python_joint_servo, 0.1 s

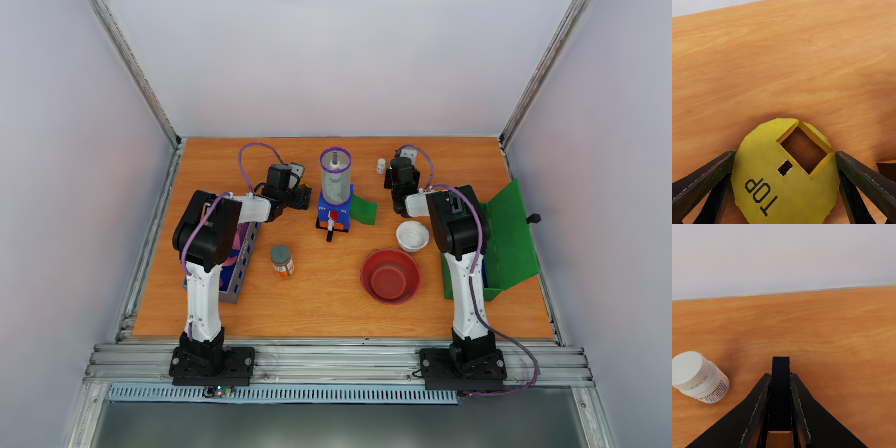R joints 16 134 78 27 21 11, 589 -202 40, 88 -12 -45, -14 -99 0, 12. L joints -19 124 70 12 0 -1, 513 129 29, 70 -24 -67, -32 -95 1, 76. Camera -160 -12 966, 51 2 -86, 1 -100 -1
right.servo_j([0.274, 2.340, 1.369, 0.476, 0.368, 0.192])
right.gripper.move(0.012)
left.servo_j([-0.334, 2.156, 1.230, 0.202, -0.003, -0.010])
left.gripper.move(0.076)

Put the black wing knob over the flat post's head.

right.servo_j([0.248, 2.018, 1.077, 0.592, 0.101, 0.146])
right.gripper.move(0.005)
left.servo_j([-0.298, 1.943, 1.360, -0.134, 0.090, 0.073])
left.gripper.move(0.070)
